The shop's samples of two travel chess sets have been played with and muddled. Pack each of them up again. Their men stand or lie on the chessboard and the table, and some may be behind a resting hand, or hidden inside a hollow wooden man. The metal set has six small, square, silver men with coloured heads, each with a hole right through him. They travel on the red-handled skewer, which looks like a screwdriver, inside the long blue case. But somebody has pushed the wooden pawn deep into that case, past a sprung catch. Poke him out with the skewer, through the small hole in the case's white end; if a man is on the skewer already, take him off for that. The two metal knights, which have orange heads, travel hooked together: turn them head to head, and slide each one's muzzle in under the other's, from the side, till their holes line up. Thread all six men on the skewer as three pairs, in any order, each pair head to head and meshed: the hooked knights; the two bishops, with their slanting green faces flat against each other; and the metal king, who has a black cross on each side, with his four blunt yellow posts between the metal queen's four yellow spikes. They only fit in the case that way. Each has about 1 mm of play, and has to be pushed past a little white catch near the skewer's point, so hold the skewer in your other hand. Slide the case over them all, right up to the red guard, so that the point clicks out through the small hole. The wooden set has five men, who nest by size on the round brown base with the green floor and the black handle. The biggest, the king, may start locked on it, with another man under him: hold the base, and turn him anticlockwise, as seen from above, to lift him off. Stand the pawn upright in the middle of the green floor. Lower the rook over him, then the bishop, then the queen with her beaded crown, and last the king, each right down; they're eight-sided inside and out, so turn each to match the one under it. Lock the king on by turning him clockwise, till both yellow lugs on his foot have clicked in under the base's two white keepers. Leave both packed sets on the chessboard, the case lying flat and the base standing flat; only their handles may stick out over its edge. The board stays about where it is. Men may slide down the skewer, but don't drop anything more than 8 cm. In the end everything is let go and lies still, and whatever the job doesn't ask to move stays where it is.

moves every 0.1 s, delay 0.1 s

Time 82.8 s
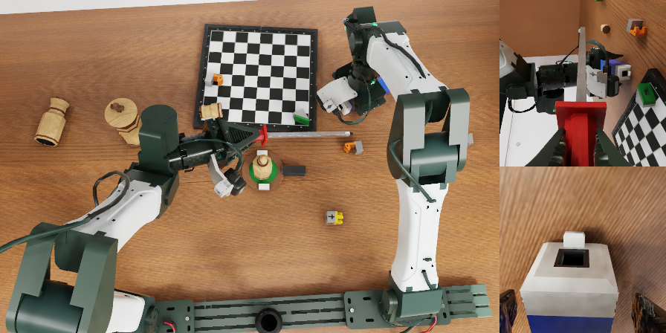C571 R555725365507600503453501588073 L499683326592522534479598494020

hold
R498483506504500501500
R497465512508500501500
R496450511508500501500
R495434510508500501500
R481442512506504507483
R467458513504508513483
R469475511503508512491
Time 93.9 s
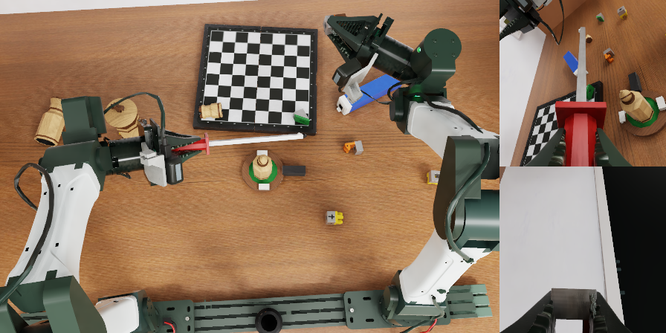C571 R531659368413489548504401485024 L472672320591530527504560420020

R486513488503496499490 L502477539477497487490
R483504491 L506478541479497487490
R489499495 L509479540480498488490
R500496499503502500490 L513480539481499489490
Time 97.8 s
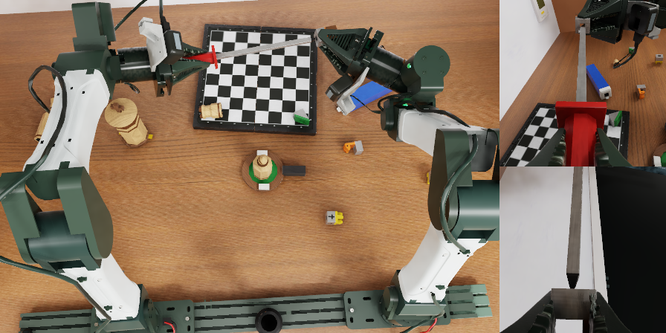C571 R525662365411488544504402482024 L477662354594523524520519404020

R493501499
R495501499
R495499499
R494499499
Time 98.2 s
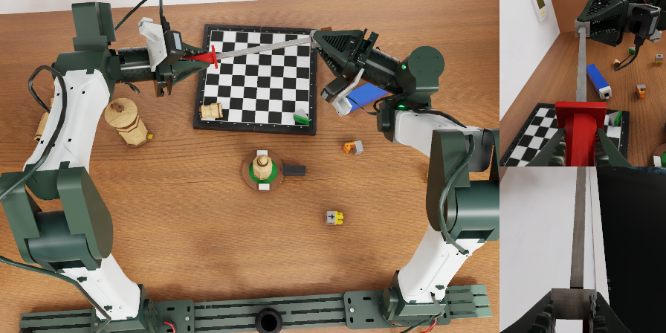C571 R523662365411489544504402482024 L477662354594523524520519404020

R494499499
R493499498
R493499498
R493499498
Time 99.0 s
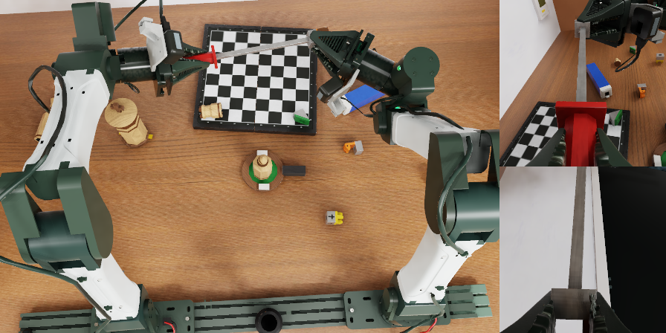C571 R521663365412489546504402483024 L477662354594524524520519404020

R493498497
R495498497
R496498497
hold
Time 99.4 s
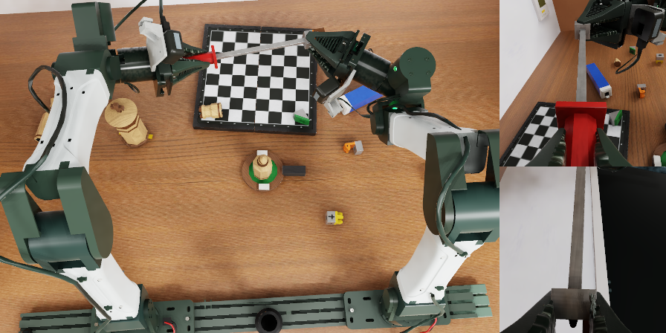C571 R519662364411489545504402483024 L477662354594523524520519404020

hold
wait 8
R502500501499500500540
R501500501499500500540
R501500501499500500531
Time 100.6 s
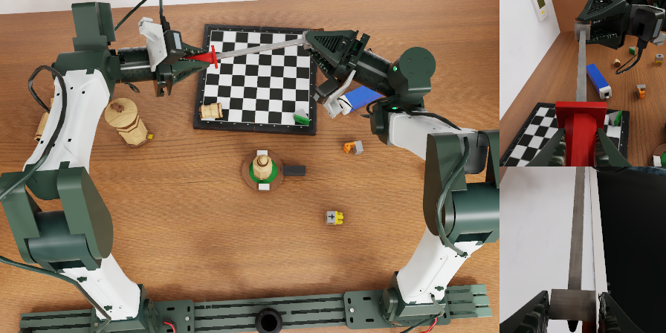C571 R519662363410489543504402482061 L477662354594523524520519404020

R501500502
R501500503
R501499503
R501499503
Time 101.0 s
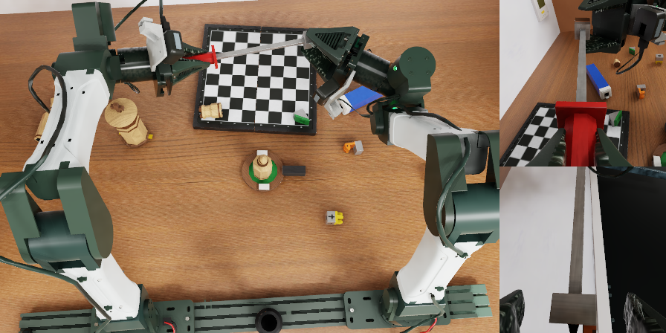C571 R519662363410489543504401483063 L477662354594523524520519404020

R506499500
R510500498
R523502492
R533505484
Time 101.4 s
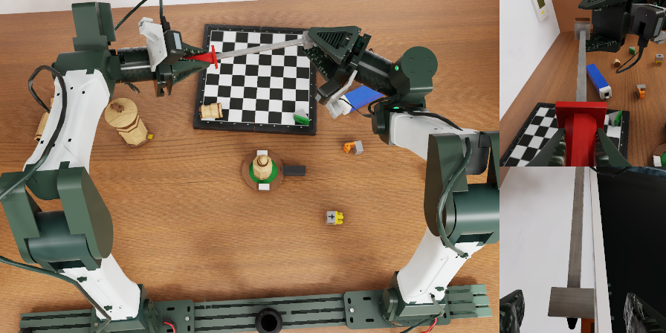C571 R521661363411488544504402481063 L477662354594523524520519404020

R528510484
R526518481491500497492
R527524479486502495492
R525518481486505491500
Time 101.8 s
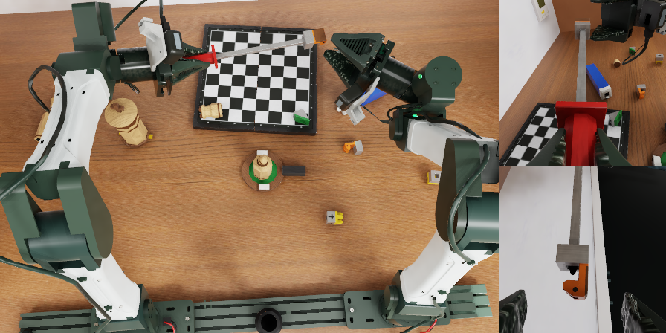C571 R532664359412494548503400492056 L477662354594523524520519404020

R519510487490507489500
R512510489493507486500
R513515492492508485500
R515517497492509485500
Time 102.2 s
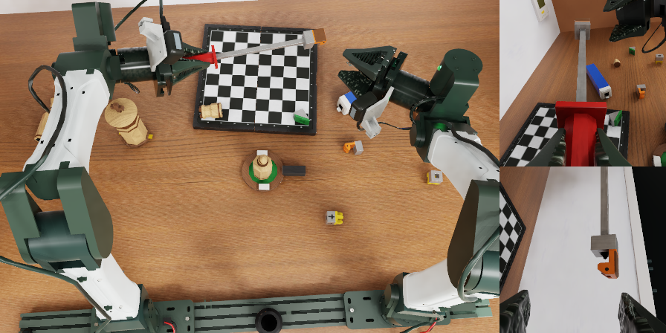C571 R537670353416515552494402519056 L477662354594523524520519404020

R517513500493509484500
R516513500492509484500
R516514500491509484500
R517516501490509485500
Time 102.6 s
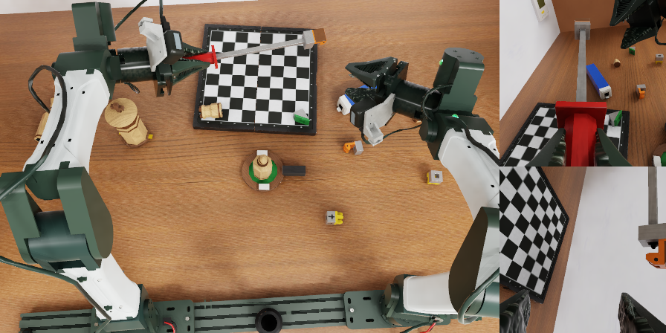C571 R540676350424537554483409538056 L477662354594523524520519404020

R517517501488509485500
R516518500486509486500
R516518499486509486500
R516520499485510486500
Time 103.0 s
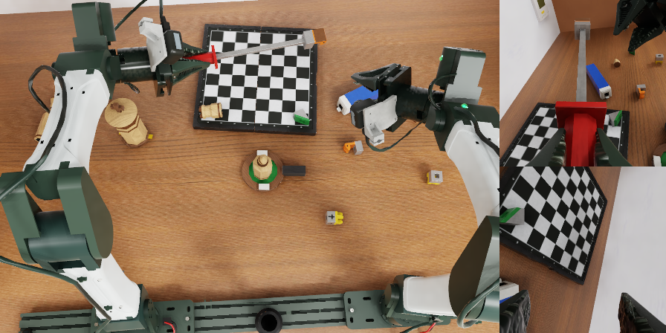C571 R545681348436557551477421557056 L477662354594523524520519404020

R515522498483509486500
R514524498482509487500
R514527499481509487500
R514532496479510488500
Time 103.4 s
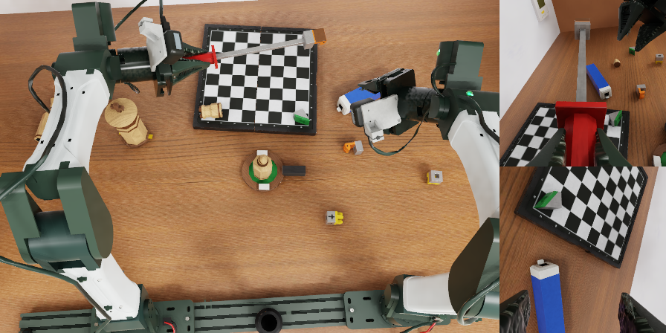C571 R550686345449574544473438574056 L477662354594523524520519404020

R513533494478510488500
R513533493477510488500
R513533492477510488500
R514533492478510488500
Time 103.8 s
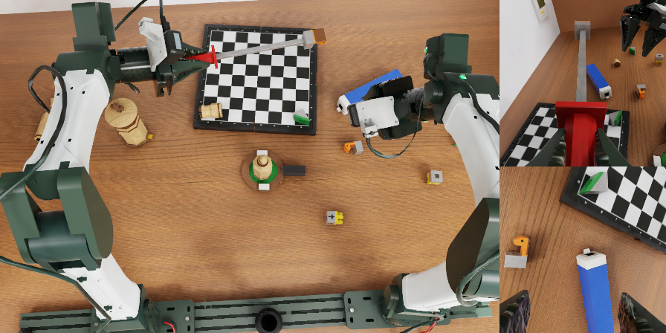C571 R554694341462588528475462589056 L477662354594523524520519404020

R514533491477510488500
R513533491477510488500
R512534492478510488500
R508526496485508491500
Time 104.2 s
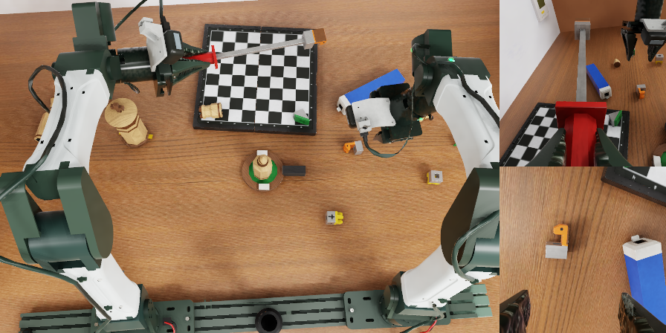C571 R558702337475597508481487597056 L477662354594523524520519404020

R504525498490505494500
R501523499494503496500
R499525499494502498500
R498525497494501498500
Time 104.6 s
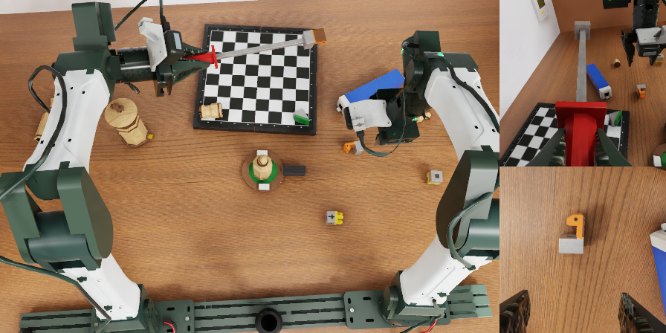C571 R559706337481598504485494599056 L477662354594523524520519404020

R497525495494500499500
R497525493494500499500
R497526491493500500500
R497527490492500500500
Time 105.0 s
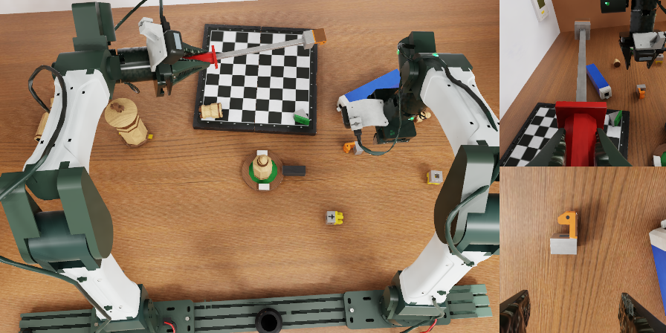C571 R559709338482598504486494599056 L477662354594523524520519404020

R496527490492500500500
R496524490493500500500
R496521490494499500500
R497519490494499500500
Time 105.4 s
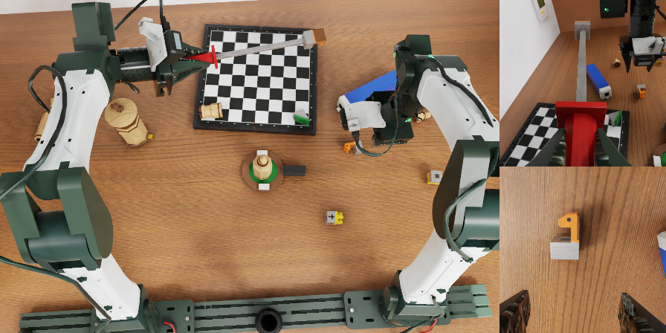C571 R559711338483598502487496599056 L477662354594523524520519404020

R497518490494499500500
R497518491494499500500
R497518490494499500500
R498515492495499500500
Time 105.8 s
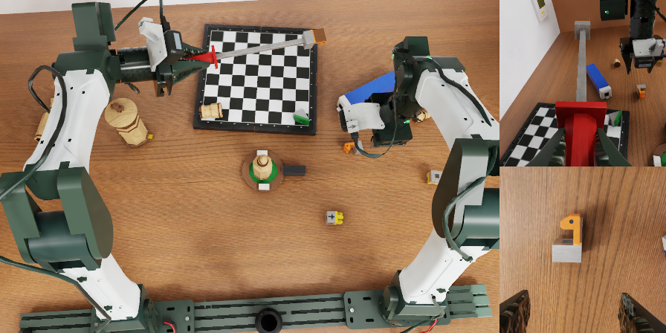C571 R559713336483599499486498599056 L477662354594523524520519404020

R499508496
R500503499
hold
hold
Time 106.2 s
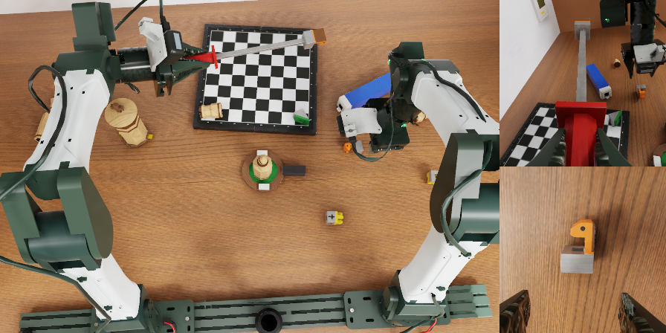C571 R559715335483598497486501599056 L477662354594523524520519404020

hold
R497513500
R494525500
R493531497
R494528495
R497515497
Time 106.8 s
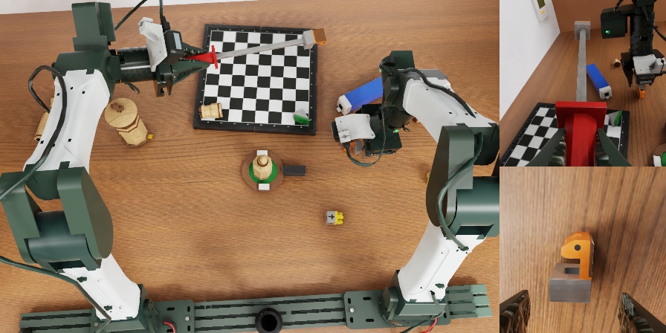C571 R557725336483598497485500599056 L477662354594523524520519404020

R499506498
hold
hold
hold
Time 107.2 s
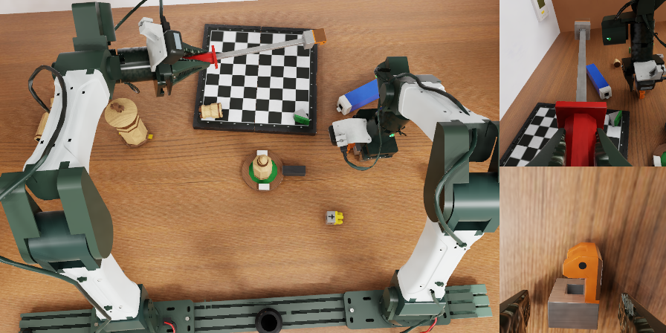C571 R556726335483598497486501599056 L477662354594523524520519404020

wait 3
R500499500500501500460
R500499500500501500460
R500499501500501500465
R500499501500500500477
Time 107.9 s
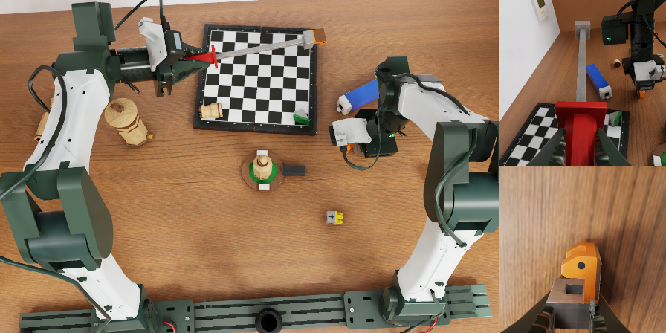C571 R556726335483598497487501599024 L477662354594523524520519404020

R500499501500500500477
R500499501500500500477
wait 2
R500492505503500500490 L496500486505501501490
R500485509505500500490 L491498472511502502490
R500479512506500500490 L487497461516502502490
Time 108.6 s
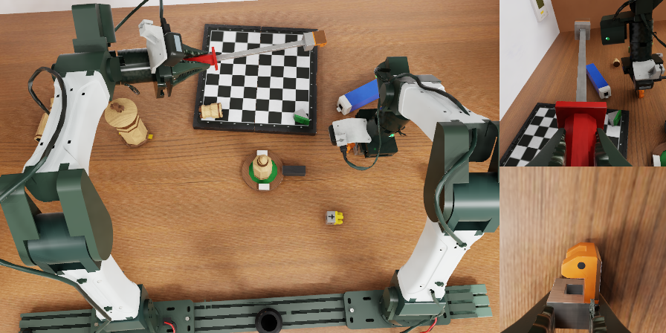C571 R556726335483598497487501599024 L477662350594524523518522404020

R500470511505500500490 L486502460520503503490
R500462509505501501490 L485509460521503503490
R500461509505501501490 L488514466519504502490
R500457519507503502490 L492517472520504502490
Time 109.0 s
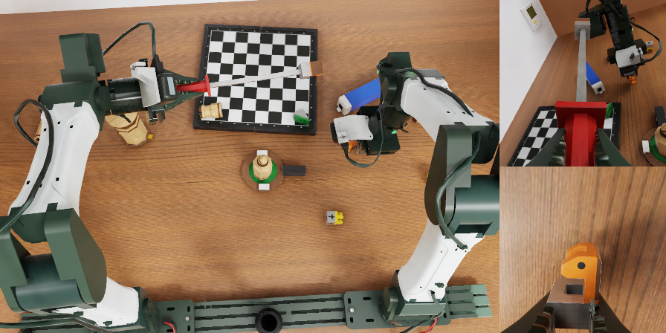C571 R556720335483598495487503599024 L474663337594523526514541410020

R500454527507506503490 L495518477522504501490
R500459527508506504490 L497515482518504501490
R499460527508506505490 L499514485514504500490
R500459525507507505490 L501514487515504500490
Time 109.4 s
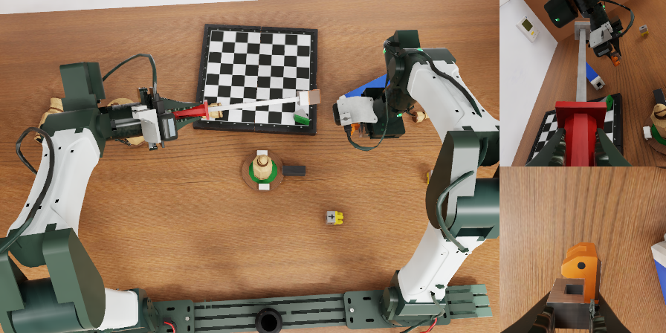C571 R556710341482598499490499600024 L473668330594522526509559420020

R501456529508507506490 L503515487515504500490
R501468510507506505490 L505519486515504499490
R500482490504505504490 L507523486517504499490
R500490485502503503490 L510527485515504499490
